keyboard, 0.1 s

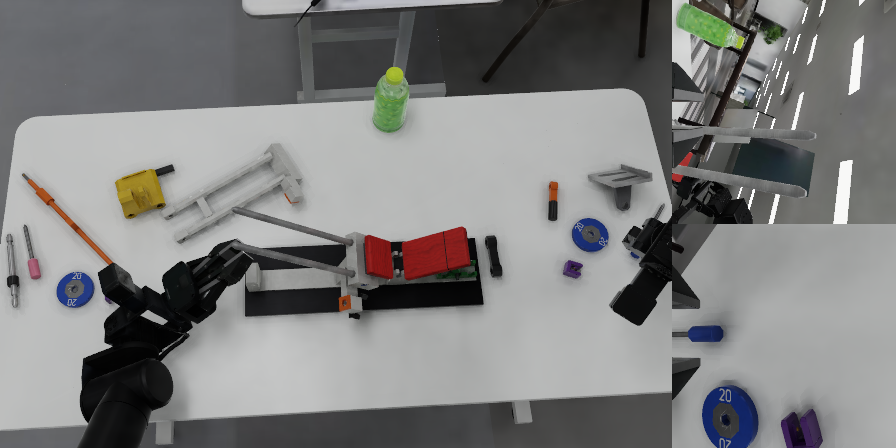R 515 1046 367, 20 94 28, -81 0 58, 37. L -148 956 327, 79 -33 51, 40 -35 -85, 20. Camera 1107, 0 93 37, 100 0 0

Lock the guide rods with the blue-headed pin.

R> f1
